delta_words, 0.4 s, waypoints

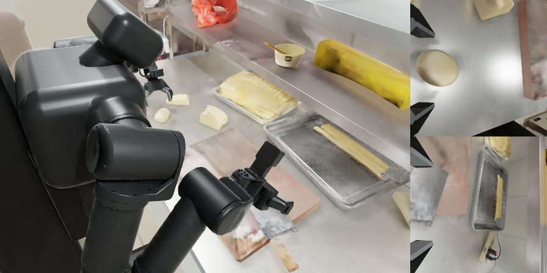R 192 626 535, 63 59 51, 62 1 -79, 107. L -208 759 1158, 22 87 -44, -89 0 -45, 102. Camera 818, 0 63 78, 100 0 0

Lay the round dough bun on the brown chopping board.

L right 7 down 19 tipaway 8 cw 23 tipleft 2 open 1
